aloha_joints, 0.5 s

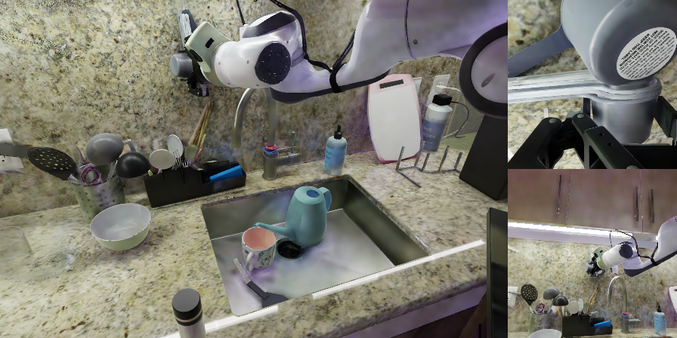R joints -18 63 13 -41 -120 171 27, 963 -167 391, 93 -31 -20, -14 21 -97, 62. Camera 377 427 592, 45 -72 -53, -84 -54 0
[-0.322, 1.102, 0.234, -0.718, -2.101, 2.982, 0.470, 0.71]

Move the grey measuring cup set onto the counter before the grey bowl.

[-0.325, 1.004, 0.224, -0.824, -2.084, 2.964, 0.479, 0.24]
